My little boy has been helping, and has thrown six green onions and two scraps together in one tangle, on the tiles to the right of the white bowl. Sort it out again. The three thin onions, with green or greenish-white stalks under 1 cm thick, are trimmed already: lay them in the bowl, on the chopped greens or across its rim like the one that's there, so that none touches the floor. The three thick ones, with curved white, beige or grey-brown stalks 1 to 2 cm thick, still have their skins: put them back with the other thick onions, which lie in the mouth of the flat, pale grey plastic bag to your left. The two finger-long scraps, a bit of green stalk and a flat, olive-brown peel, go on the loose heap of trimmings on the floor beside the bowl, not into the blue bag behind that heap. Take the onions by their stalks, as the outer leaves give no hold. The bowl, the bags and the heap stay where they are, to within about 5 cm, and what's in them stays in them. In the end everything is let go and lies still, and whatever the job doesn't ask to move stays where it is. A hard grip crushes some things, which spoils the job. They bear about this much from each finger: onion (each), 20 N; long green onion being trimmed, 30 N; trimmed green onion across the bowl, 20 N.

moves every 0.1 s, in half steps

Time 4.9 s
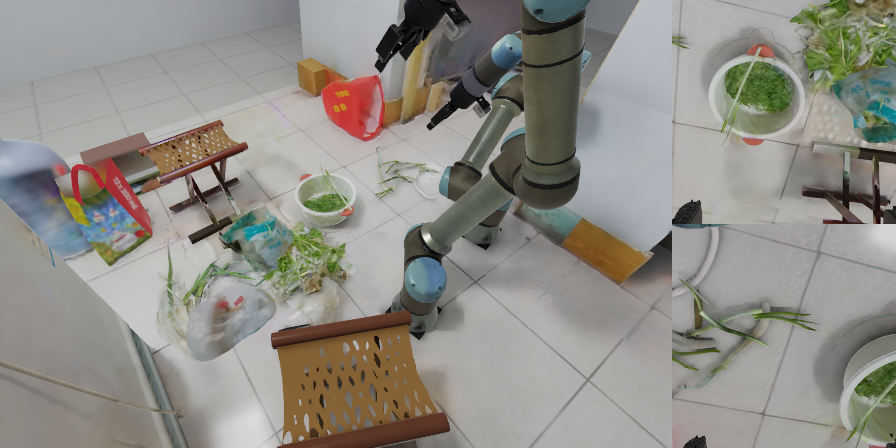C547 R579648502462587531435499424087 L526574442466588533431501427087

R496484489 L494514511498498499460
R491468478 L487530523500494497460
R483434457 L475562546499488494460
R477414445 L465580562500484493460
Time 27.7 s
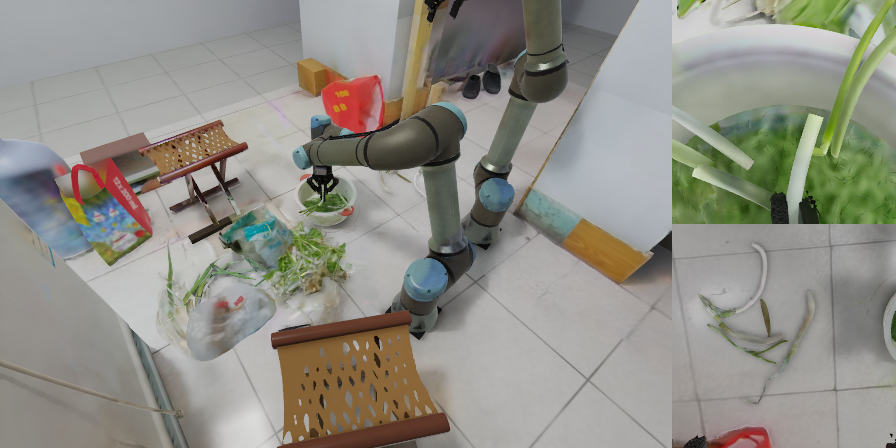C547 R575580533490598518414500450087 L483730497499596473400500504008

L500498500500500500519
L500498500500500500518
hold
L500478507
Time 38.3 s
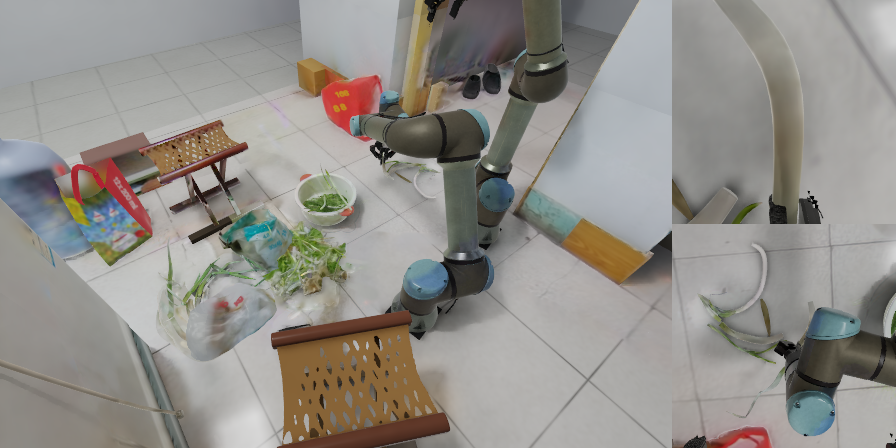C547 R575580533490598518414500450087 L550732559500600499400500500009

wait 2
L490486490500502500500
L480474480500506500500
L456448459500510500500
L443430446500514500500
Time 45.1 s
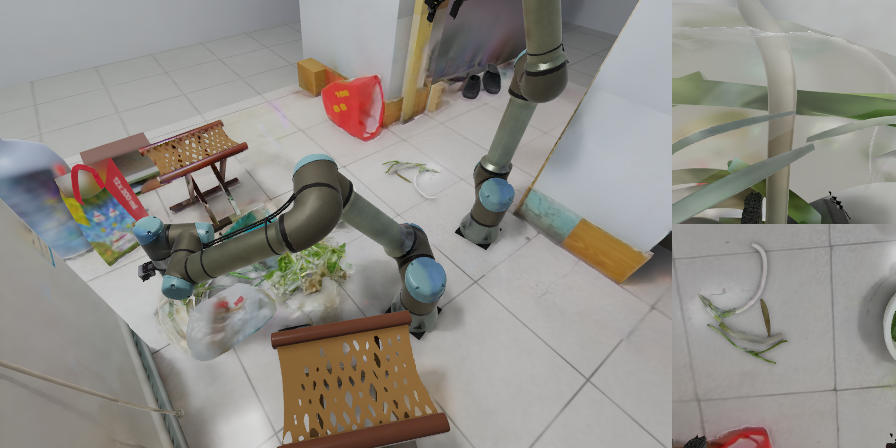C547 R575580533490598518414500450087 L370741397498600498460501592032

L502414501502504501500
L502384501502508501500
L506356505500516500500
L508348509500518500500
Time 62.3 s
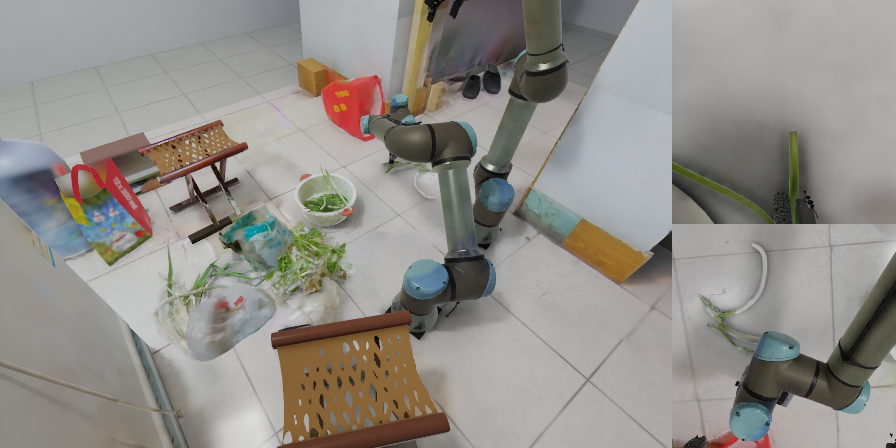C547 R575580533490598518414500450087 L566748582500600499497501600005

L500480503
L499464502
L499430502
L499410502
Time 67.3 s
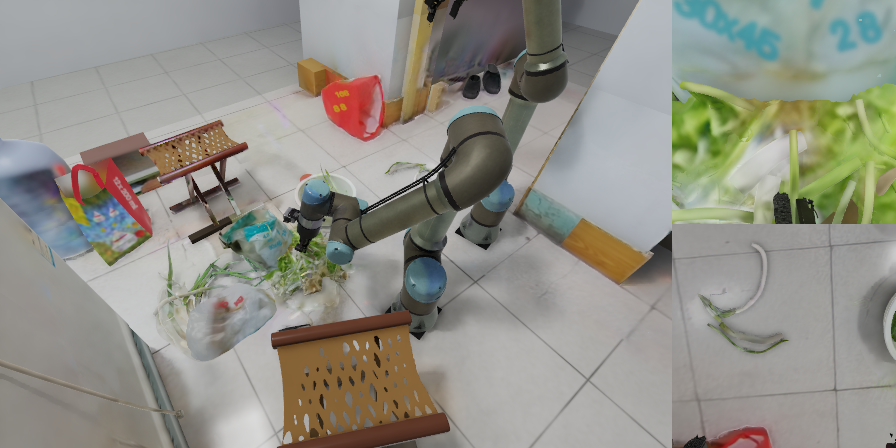C547 R575580533490598518414500450087 L467732434480598508539500592004

hold
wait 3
L500500500500500500522
L500500500500500500522
L500498500500500500521
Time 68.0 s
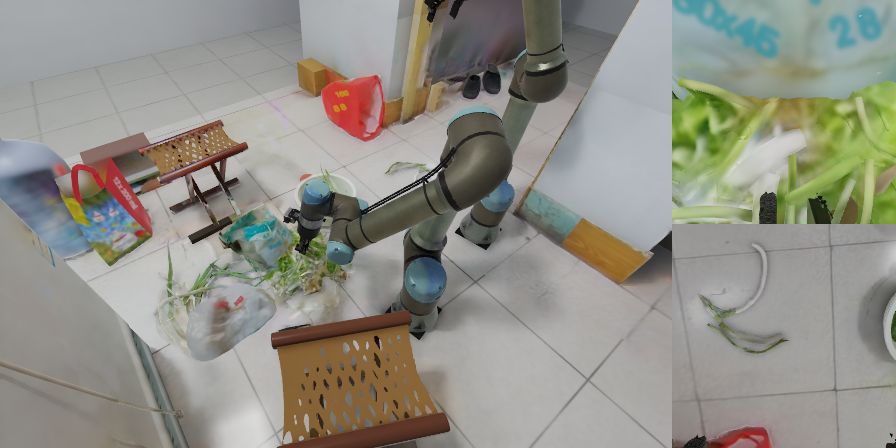C547 R575580533490598518414500450087 L467733434480598508539500592022

L500498500500500500509
L504480498
L505460496
L508436496500498500500
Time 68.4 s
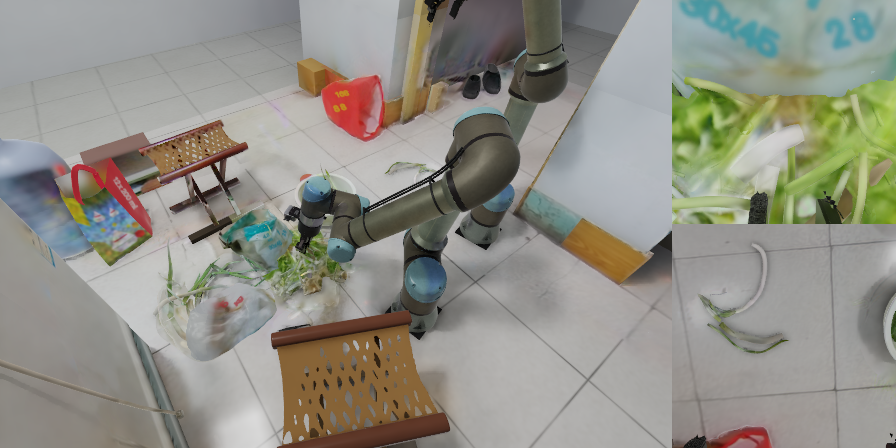C547 R575580533490598518414500450087 L469728433480598508538500592026

L509428494
L519406505500494497500
L526392515498492496500
L548400552498490496494
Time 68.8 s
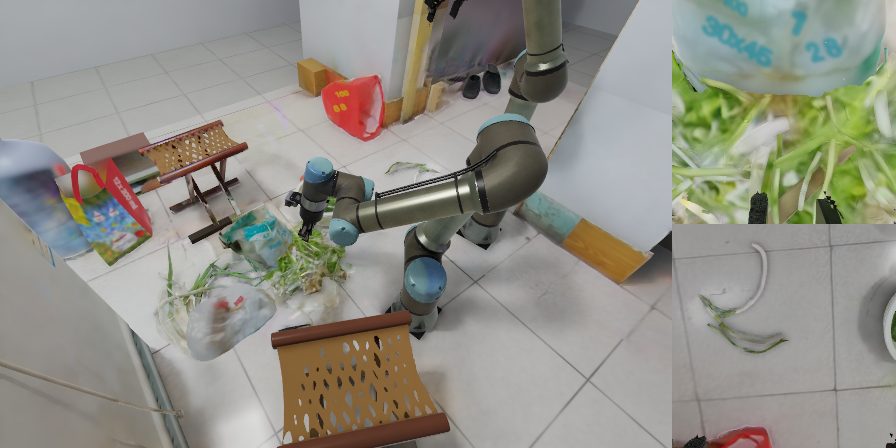C547 R575580533490598518414500450087 L473712435482598507535500594026

L566422578498492496494
L583456606499492494494
L585476613499492494500
L589494621500492497500
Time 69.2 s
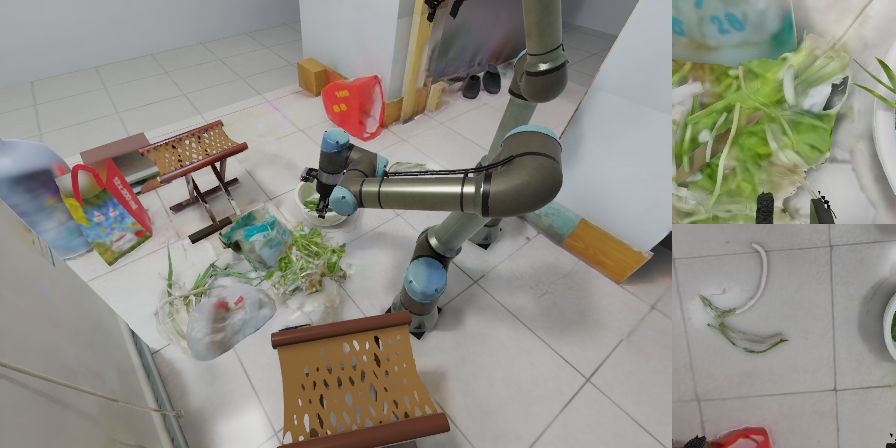C547 R575580533490598518414500450087 L487704453485599506529499596020

L589496621500492497500
L588498622498492496500
L588498622498492496500
L588500622498492496500
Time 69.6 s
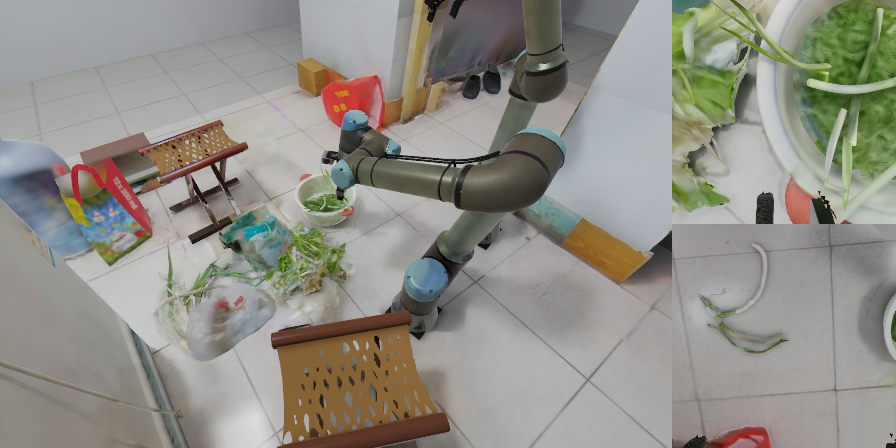C547 R575580533490598518414500450087 L504704476487599504524499597020

L589500621501492496500
L589500621499492494500
L590498622498492496500
L589500624498492496500
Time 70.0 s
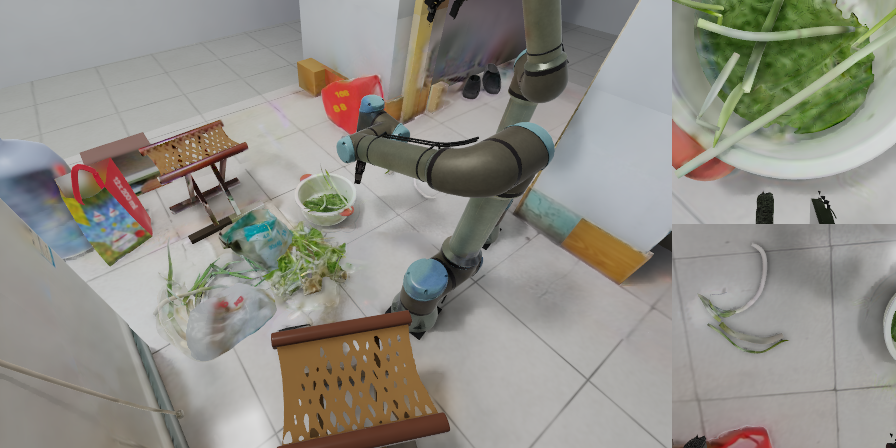C547 R575580533490598518414500450087 L520704498490599503519499598020

L588502622500492497500
L588508622501492496500
L588510622499492494500
L588516622498492496500
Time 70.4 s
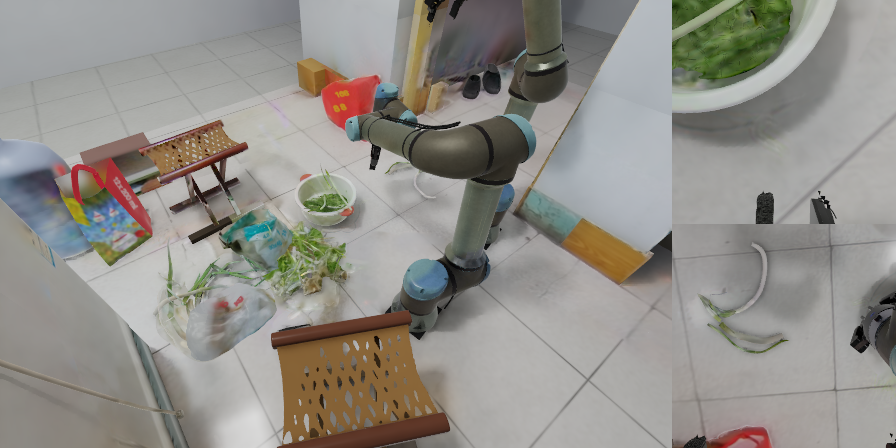C547 R575580533490598518414500450087 L536705521492600502513499599020

L589518621498492496500
L587526620498492496500
L584528620499492494500
L584536620499492494500
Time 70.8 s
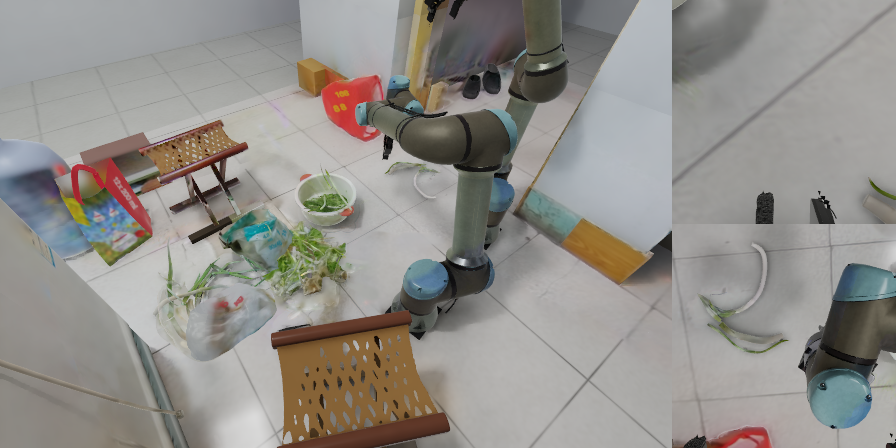C547 R575580533490598518414500450087 L551709543495600501508499600020

L586540618499492494500
L586546618498492496500
L584548617498492496500
L584550617500494497500
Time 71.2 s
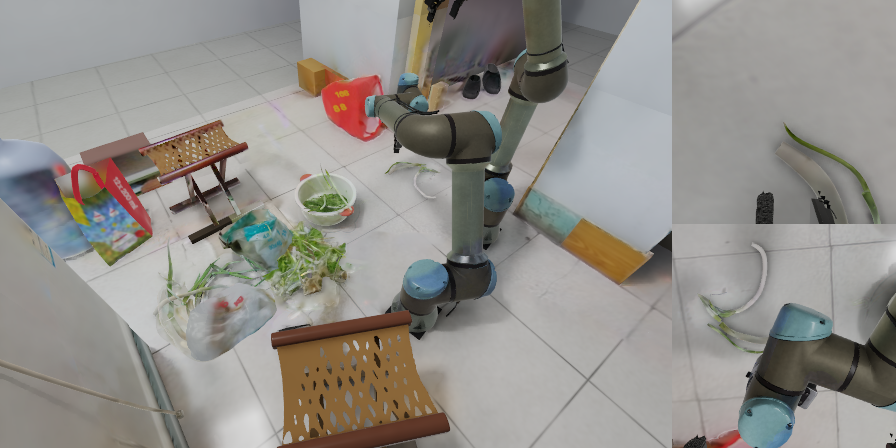C547 R575580533490598518414500450087 L567718565498600500503500600020

L583552616499494494500
L576558598500494497500
L565566580498494496500
L548560546
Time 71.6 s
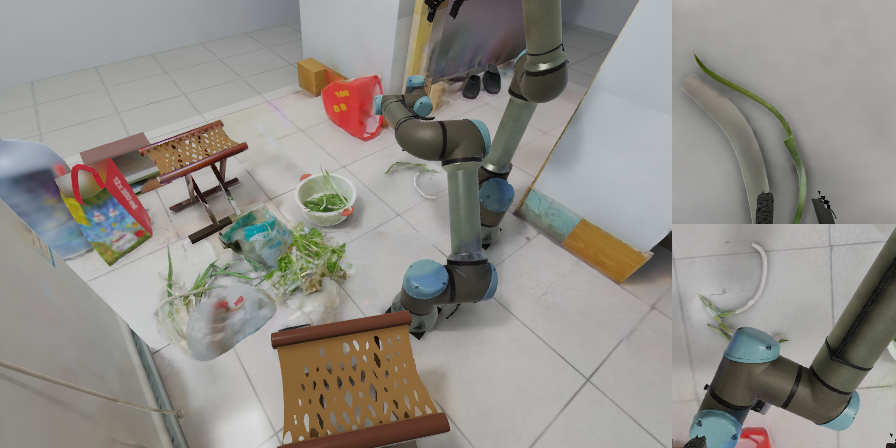C547 R575580533490598518414500450087 L580728582500600500499500600020

L531550526
L515528507
L506512505
hold
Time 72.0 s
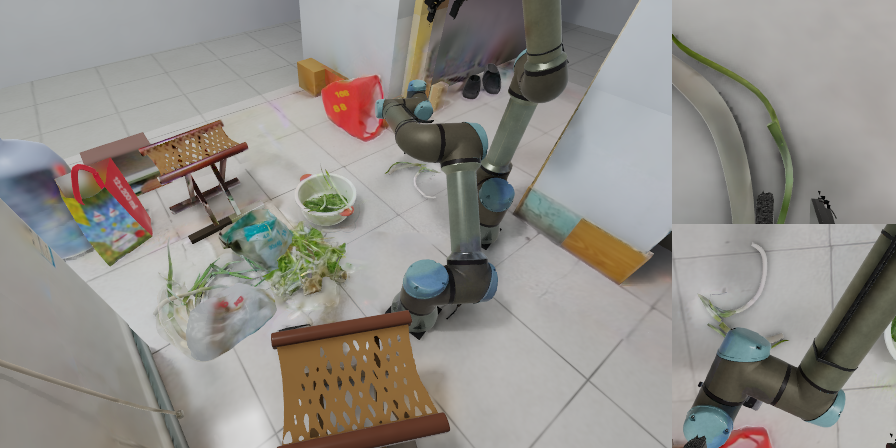C547 R575580533490598518414500450087 L582733585501600499499501600020

hold
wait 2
L501520498
L501538498
L501560498
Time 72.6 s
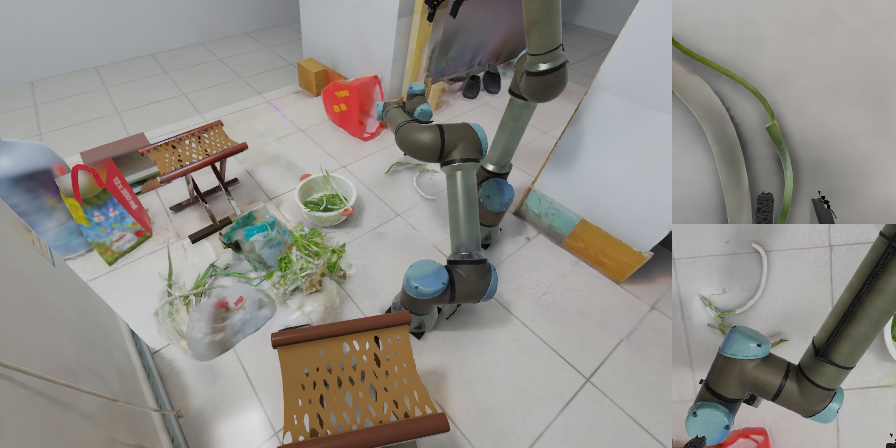C547 R575580533490598518414500450087 L582737585501600500499500600020

L501570498
L501566498
L501554498
L500536500
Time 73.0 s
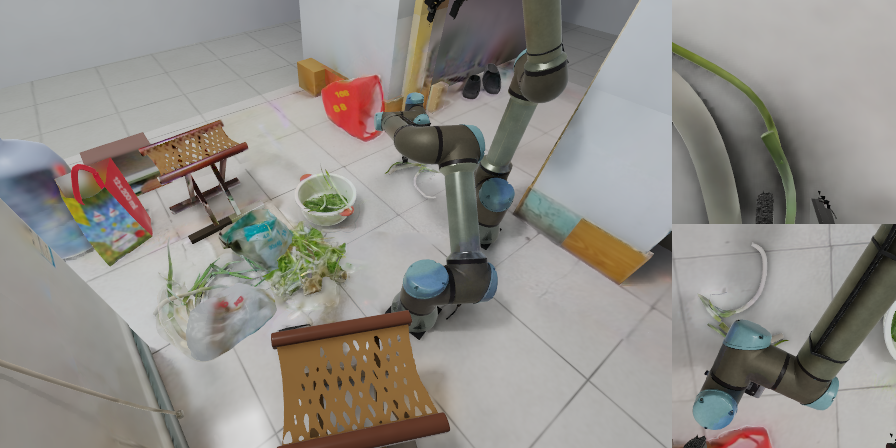C547 R575580533490598518414500450087 L582748585501600500499500600020

L501528498
L501516498
L500508497
L500502500500500500487
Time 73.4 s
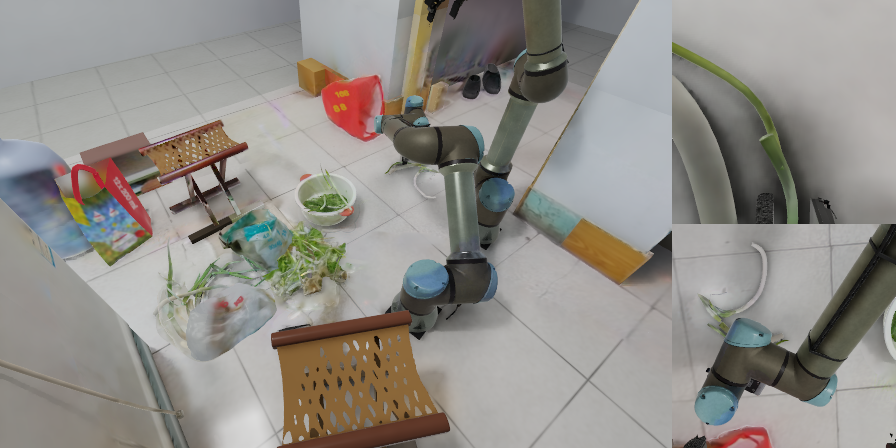C547 R575580533490598518414500450087 L582750585501600500499500600020

L498502499500500500487
L500500500502500501488
hold
L500480500
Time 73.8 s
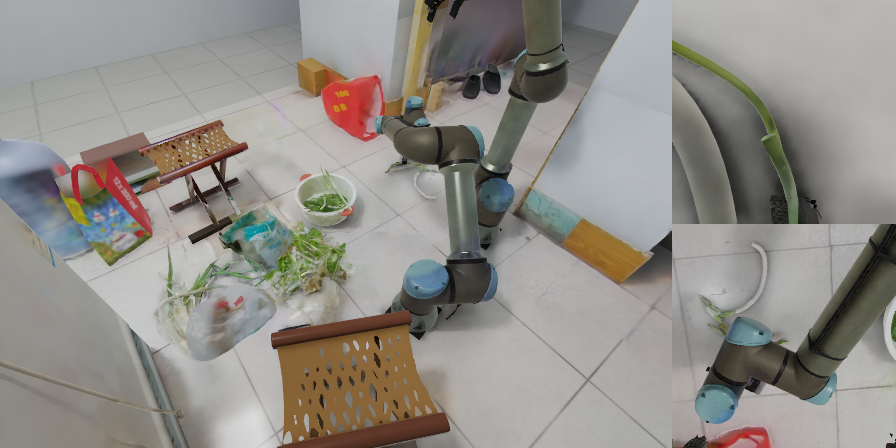C547 R575580533490598518414500450087 L582751584500600500499500600007

L500462500
L499428502
L499408502
L500410503
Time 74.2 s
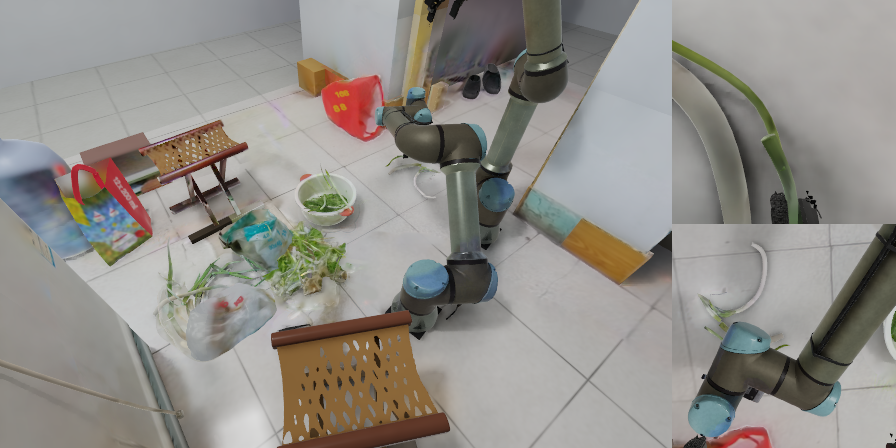C547 R575580533490598518414500450087 L582739584500600500499500600007

L500428503
L500462503
L500480500
L500496500
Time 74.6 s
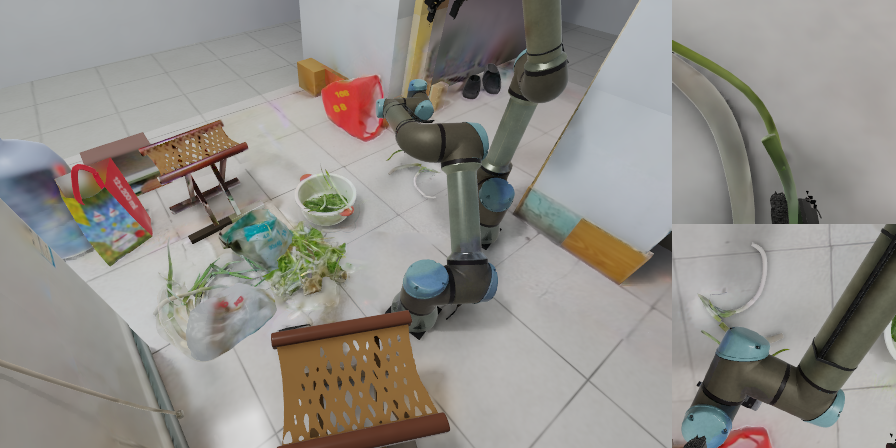C547 R575580533490598518414500450087 L582732584500600500499500600007

L500496500
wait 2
L487484490499502502500
L473472482500504503500
L446444461501506506500
L429428451501506508500
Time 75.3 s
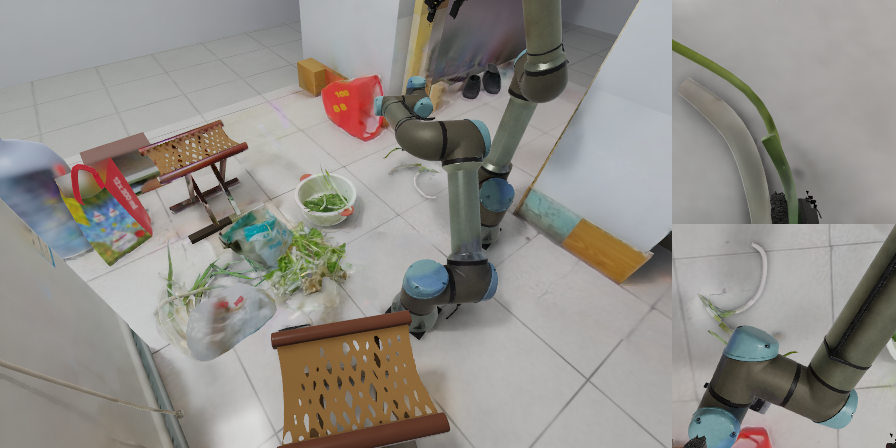C547 R575580533490598518414500450087 L577726580498600500501500600007

L412408438501506511500
L405404433501508511500
L399400428503508512500
L399402428501508511500
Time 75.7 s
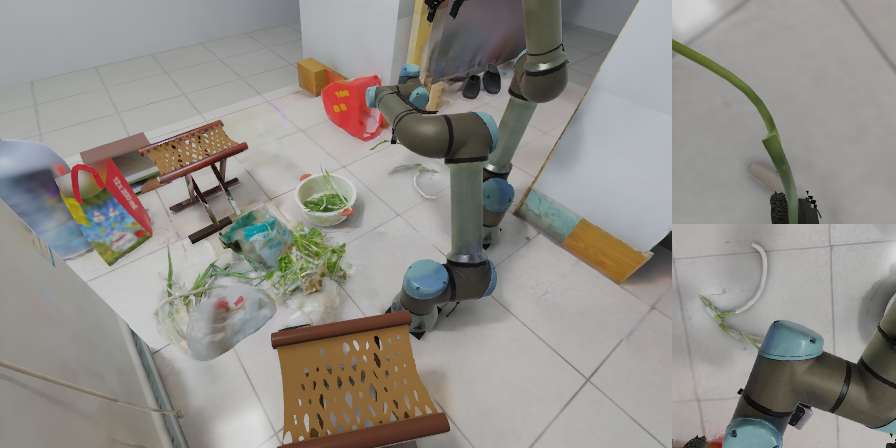C547 R575580533490598518414500450087 L559708568491600502506499600007

L394412424502508514500
L390420421500508513500
L383436416502508514500
L382446414501508511500
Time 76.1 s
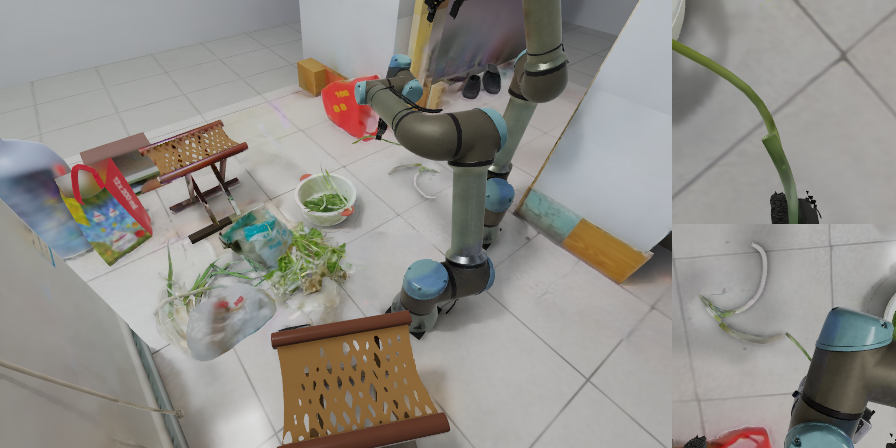C547 R575580533490598518414500450087 L539694553483598503512499599007

L377464411503510512500
L375472410501510511500
L372486407500508513500
L374492408500508513500
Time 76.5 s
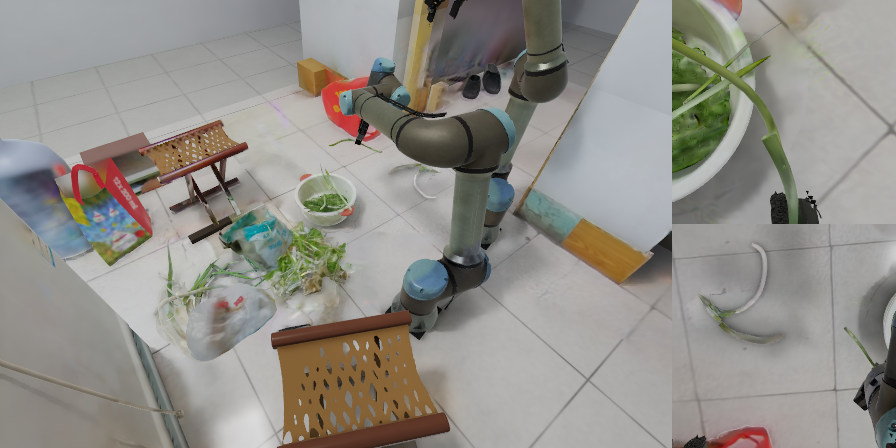C547 R575580533490598518414500450087 L516690536475597505518499598007

L372500407503508512500
L374500408503508512500
L372500407501508511500
L374498408500508513500
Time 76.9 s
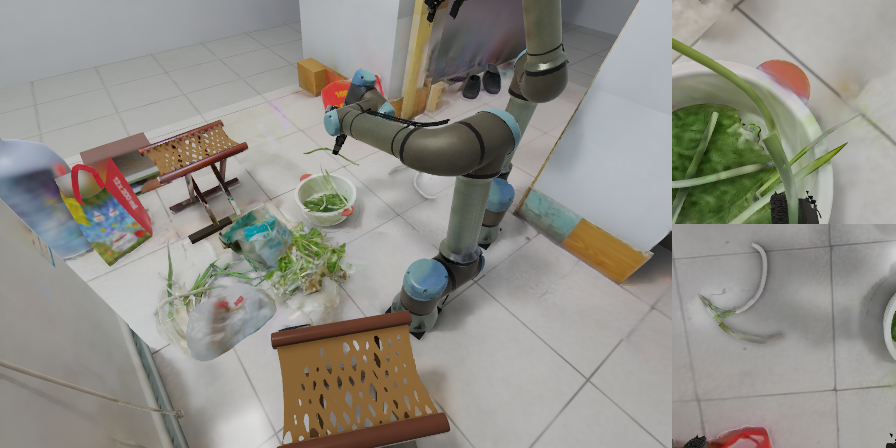C547 R575580533490598518414500450087 L493689519468594508523499597007

L378512412501508511500
L389526418501508511500
L419566441501506508500
L446596459
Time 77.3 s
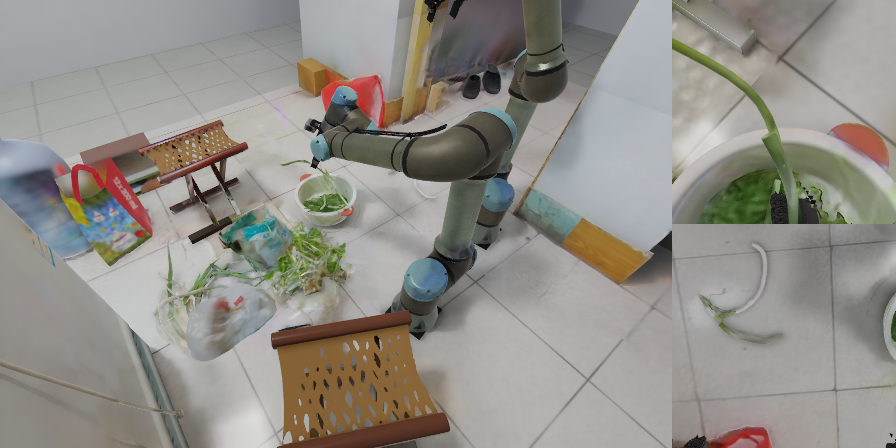C547 R575580533490598518414500450087 L475696506462592511528500596007

L478626483
L489636491
L500624500
L500606500
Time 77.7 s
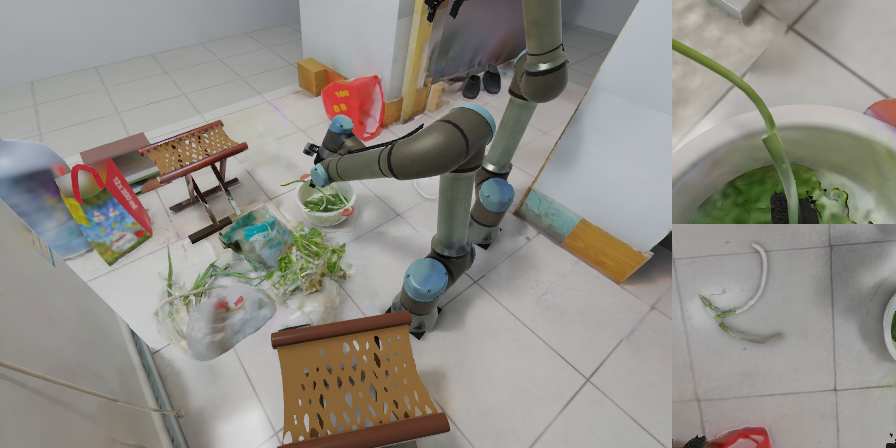C547 R575580533490598518414500450087 L473719504462592511528500596007

L500576500
L500562500
L500542500
L501536498
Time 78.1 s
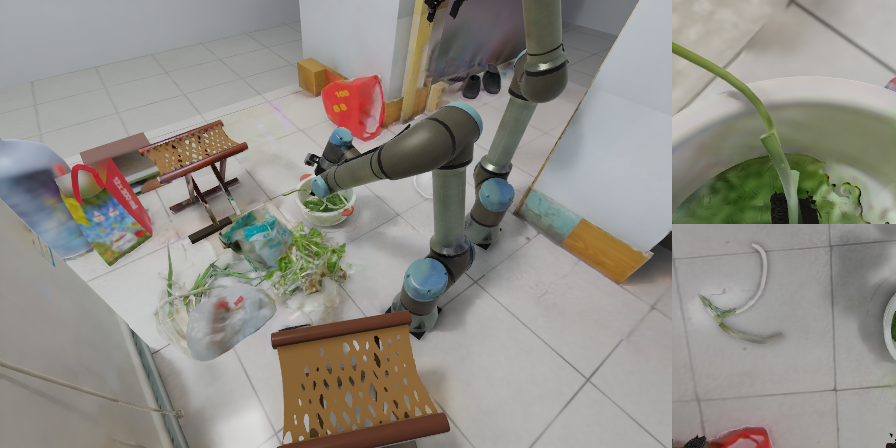C547 R575580533490598518414500450087 L473729505462592511528500596007

L501520498
L501510498
hold
hold
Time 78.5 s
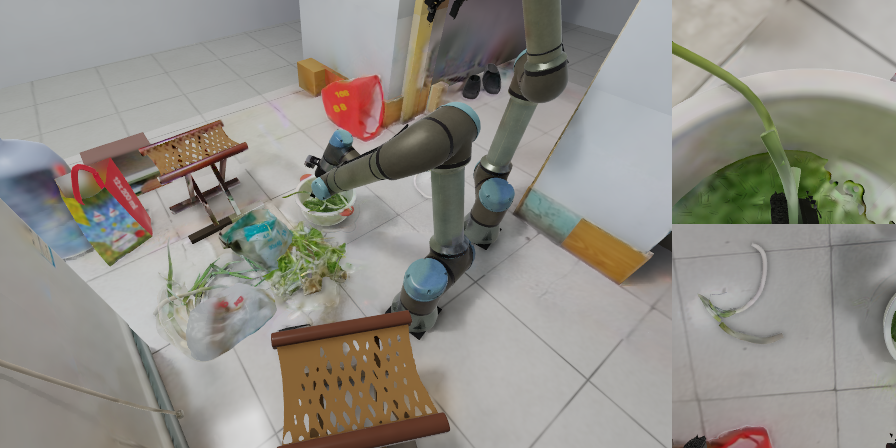C547 R575580533490598518414500450087 L473731504462592511528500596007

L500502500500500500519
L500502500500500500519
L500502500500500500518
L501502498
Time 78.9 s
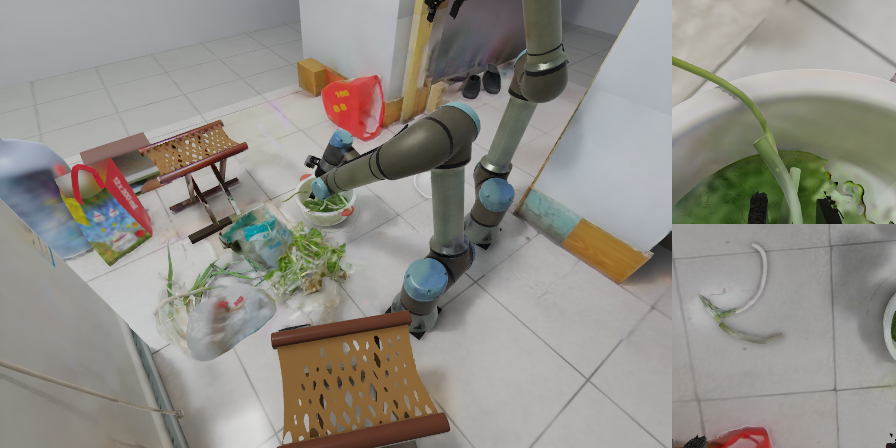C547 R575580533490598518414500450087 L473731504462592511528500596027

L508482496
L514464495
L518452496500502500500
L514454498
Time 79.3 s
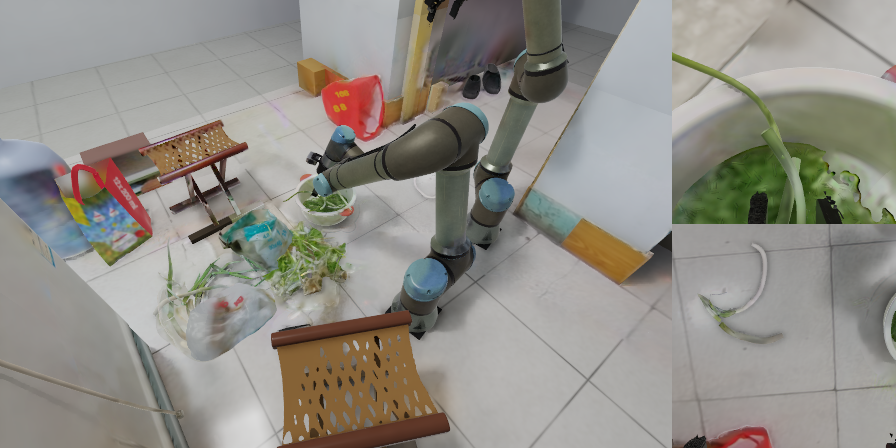C547 R575580533490598518414500450087 L475726503463592511528500596027

L514440498497512498500
L516424499495520496500
L535400507491536496500
L554386511489544494500
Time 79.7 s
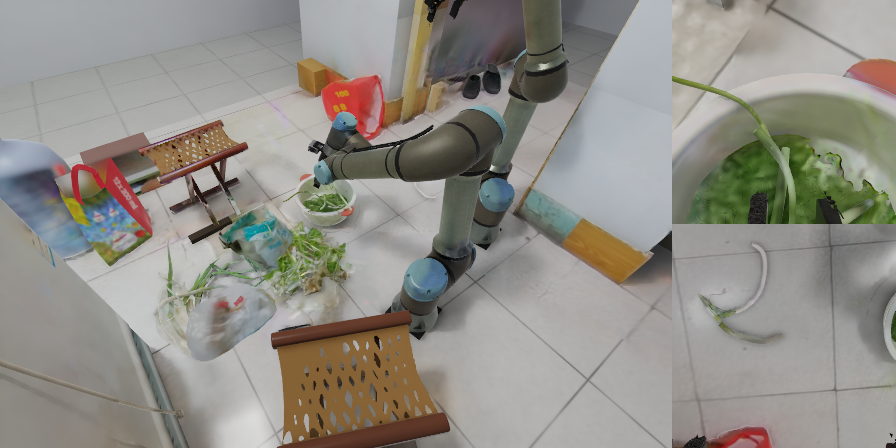C547 R575580533490598518414500450087 L480712503467594512543504590027

L588398530488554493506
L610420541489554491506
L631458555489552494505
L633476559489548494500
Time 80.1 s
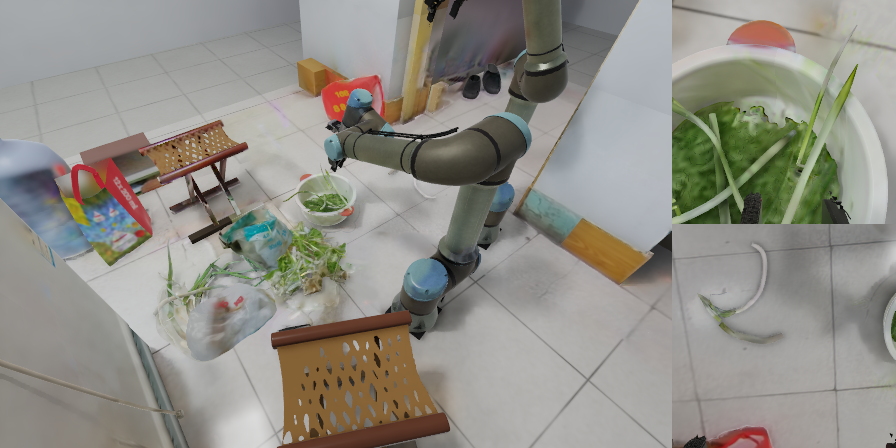C547 R575580533490598518414500450087 L501699511476596514570507571032

L638500563489546494500
L635508560488548493500
L637520562488548493500
L635524560488548493500
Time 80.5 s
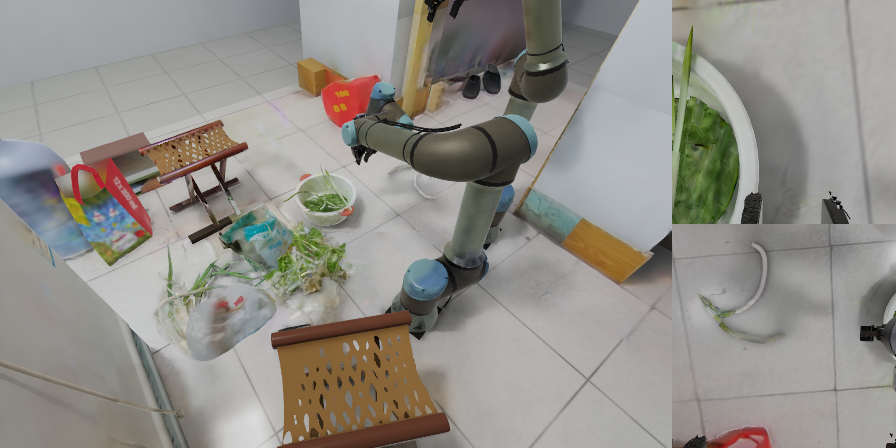C547 R575580533490598518414500450087 L526701522484598512589508546032

L633532559490544493500
L632536558490544493500
L631544560489542494500
L629548558489542494500
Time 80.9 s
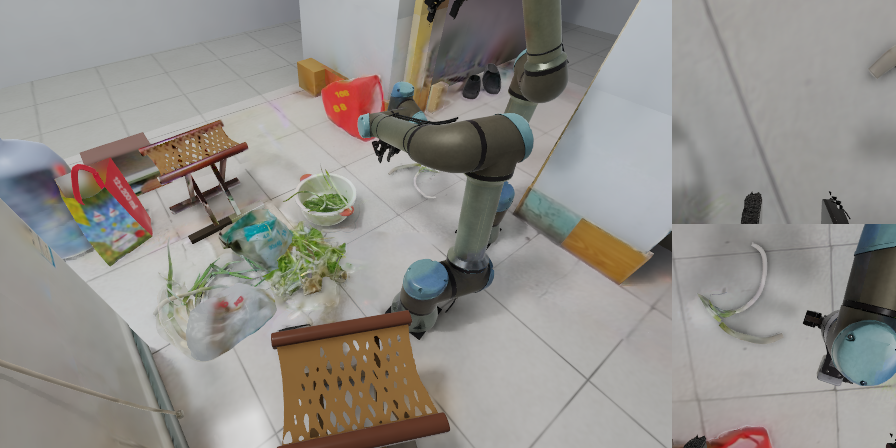C547 R575580533490598518414500450087 L550709533492599509598507519032

L629554556489542494500
L627556554490542493500
L627558557489542494500
L626560556489542494500
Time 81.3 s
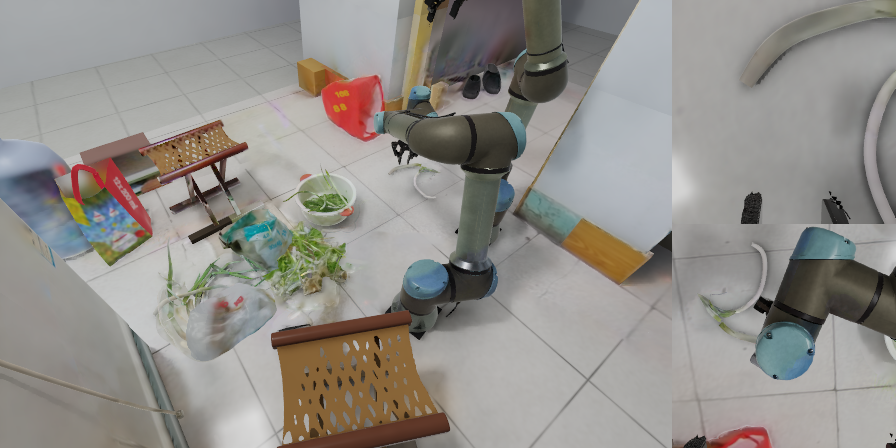C547 R575580533490598518414500450087 L574719543497600504600503492032

L611564549491536496500
L592570540494530495500
L559560528497516498500
L535548520498506499500
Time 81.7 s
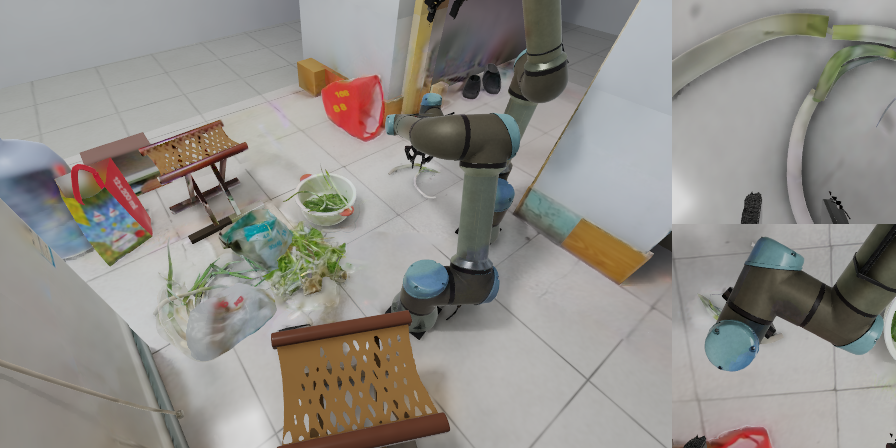C547 R575580533490598518414500450087 L589731550500600500597500475032

L513524510
L504510505
hold
hold
L500516503
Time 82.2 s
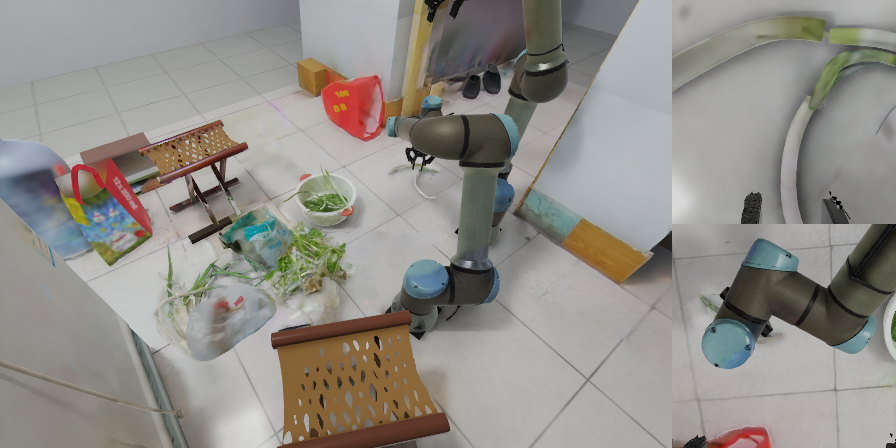C547 R575580533490598518414500450087 L590733550500600500597500476032

L500534503
L502560501
L503570500
L501566498
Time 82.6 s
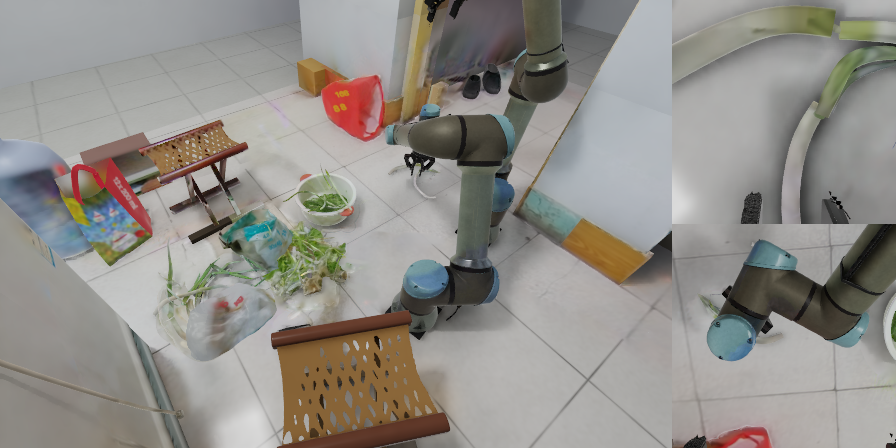C547 R575580533490598518414500450087 L590743551500600500597500476032

L501552498
L500536500
L500528500
L500514500
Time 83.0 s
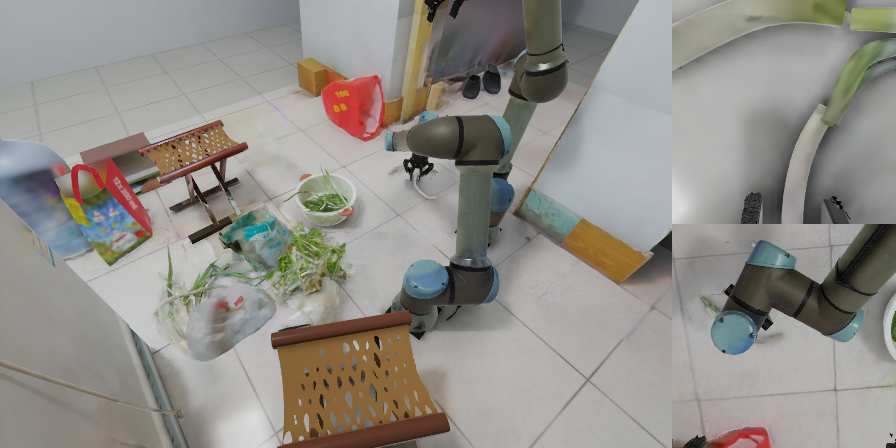C547 R575580533490598518414500450087 L590750551500600500597500476032

L500508497
L500502500500500500477
L500502500500500500477
L500500500500500500478
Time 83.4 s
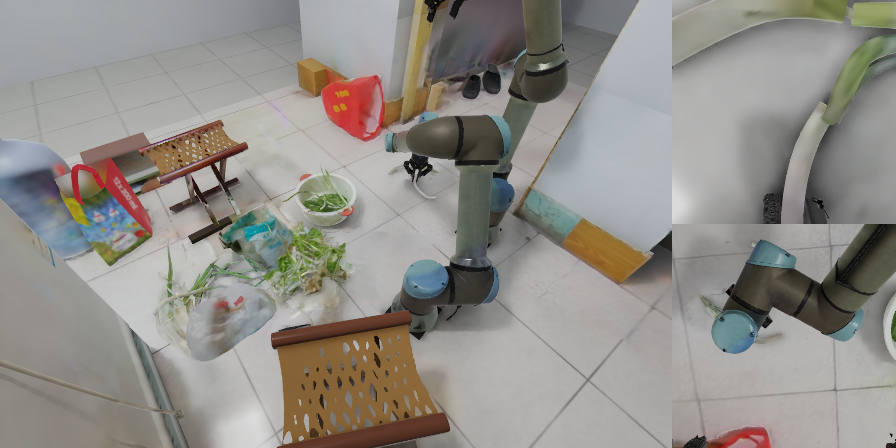C547 R575580533490598518414500450087 L590750551500600500597500476012

L500498500500500500495
hold
hold
L500480500
L499462502
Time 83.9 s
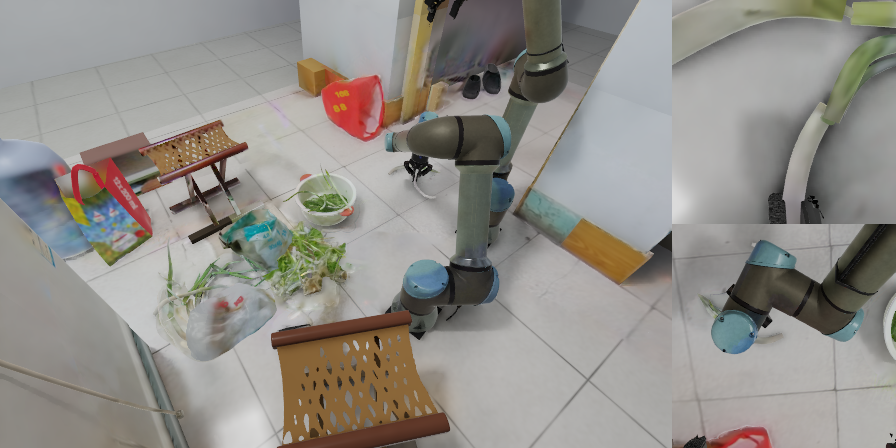C547 R575580533490598518414500450087 L590749550500600499597500476009

L499430502
L500412503
L500414500
L500430500
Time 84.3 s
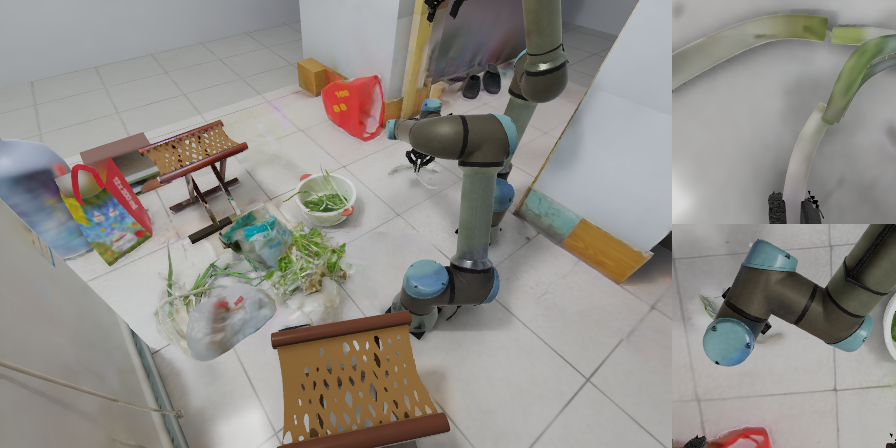C547 R575580533490598518414500450087 L590735551500600499597500476009

L500462500
L500482503
hold
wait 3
L487488490500496500500
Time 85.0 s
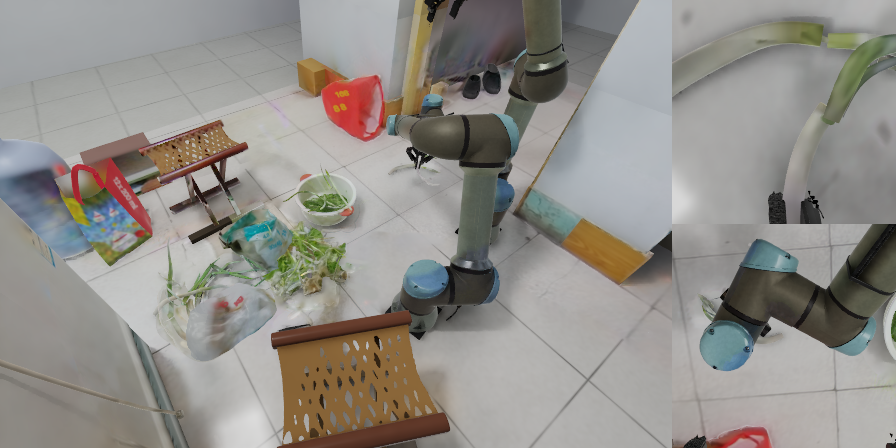C547 R575580533490598518414500450087 L590732551500600500597500476009

L475476481500492500500
L446450459502482501500
L430434447502476501500
L411414432502470501500
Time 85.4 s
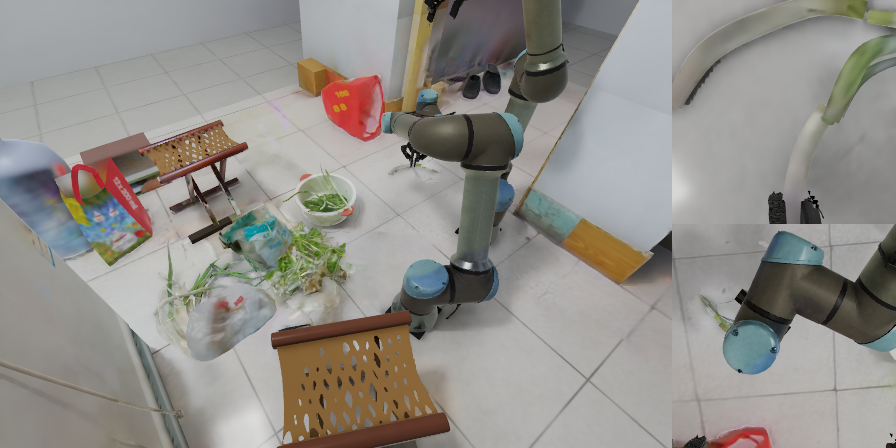C547 R575580533490598518414500450087 L580722543499600500599501487009

L406410428502470501500
L398408422502468501500
L397412421502466501500
L394422419502466501500
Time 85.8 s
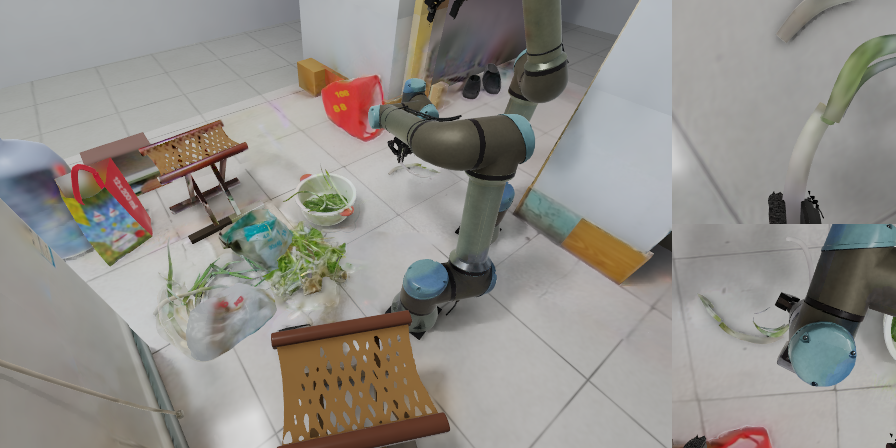C547 R575580533490598518414500450087 L562706530499600501600501508009

L390430416502466501500
L384444411500466503500
L381452409500464503500
L379470408502464504500
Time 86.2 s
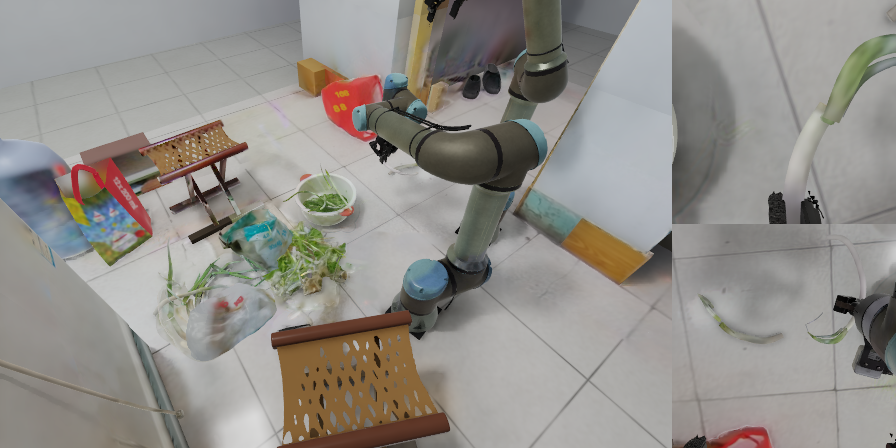C547 R575580533490598518414500450087 L541695513497600501595503530009

L378478406503466502500
L378492406502466501500
L376496405502466501500
L379502405502466501500
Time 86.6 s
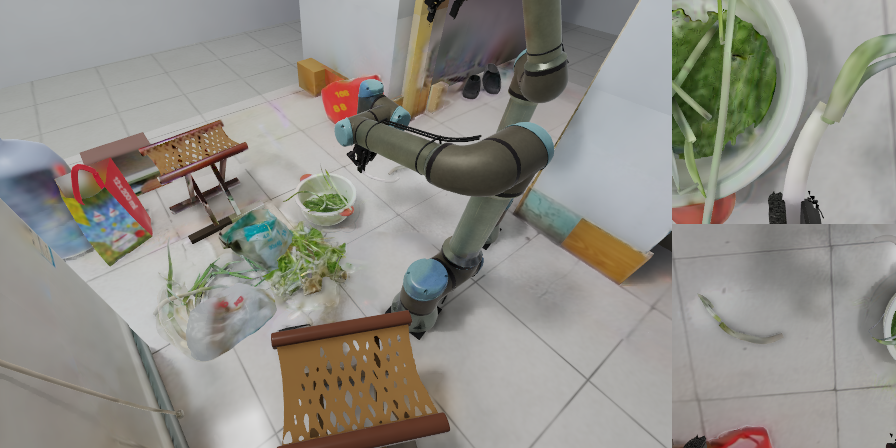C547 R575580533490598518414500450087 L518693496495600502586503550009

L377500404502468501500
L376500405502468501500
L378502406502468501500
L378502406502466501500
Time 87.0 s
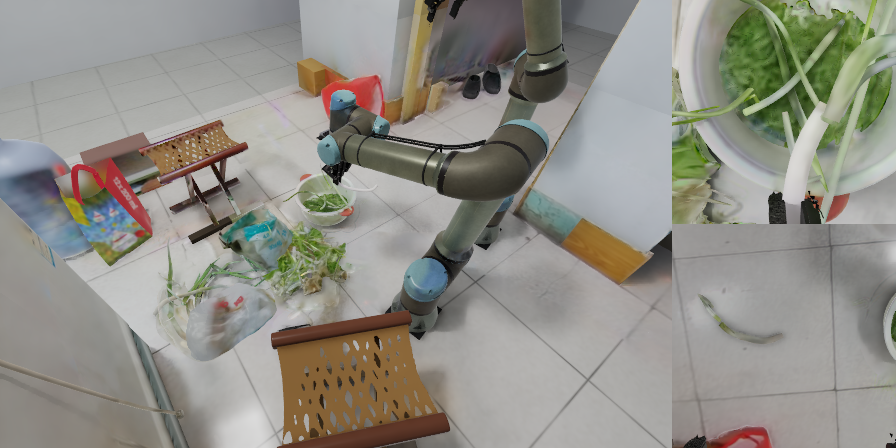C547 R575580533490598518414500450087 L495693479494600502574503567009

L379502405502466501500
L377500404502466501500
L377502404502468501500
L378502406502468501500
